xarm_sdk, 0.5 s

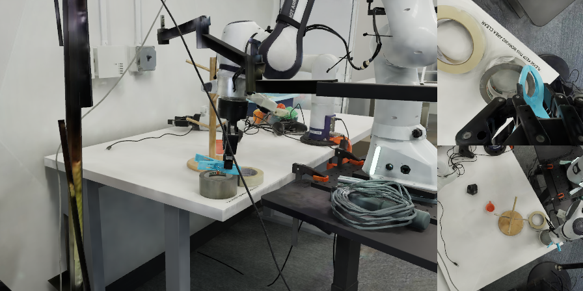R 268 340 95, 2 8 -100, -76 64 3, 33. Camera -438 1035 391, 71 -66 -25, -68 -73 1
arm.set_servo_cartesian([267.5, 339.8, 94.9, 178.2, 4.1, -130.2])
arm.set_gripper_position(325)

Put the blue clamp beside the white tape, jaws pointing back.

arm.set_servo_cartesian([278.8, 247.8, 93.6, 177.9, -0.9, -148.6])
arm.set_gripper_position(0)
